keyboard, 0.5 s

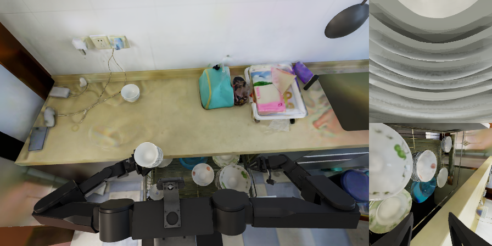R 347 1019 250, -78 62 -1, -62 -78 0, 45. L -192 965 285, 92 7 39, 39 5 -92, 92. Camera 1021, -1 89 46, 100 1 0

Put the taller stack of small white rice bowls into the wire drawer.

L> d39 f36 s45 e10 x40
